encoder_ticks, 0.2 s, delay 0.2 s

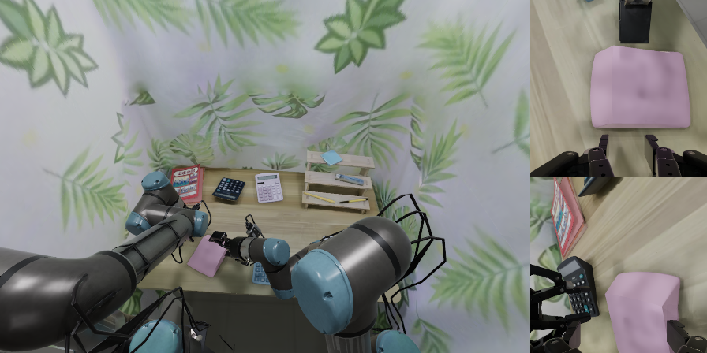R joints 125 -63 134 -206 -67 249, 329 216 83, 31 70 -65, -27 -59 -76, 88. L joints 82 -89 132 -129 -104 -73, 380 321 66, -10 -23 -97, -91 40 0, 41. Camera -65 48 986, 63 0 -77, 3 -100 2
3467,1327,3569,-293,1290,4884,88,2987,1035,3553,578,861,1216,41

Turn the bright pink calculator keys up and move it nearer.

3466,1368,3567,-330,1295,4879,88,2989,1065,3569,534,862,1220,40
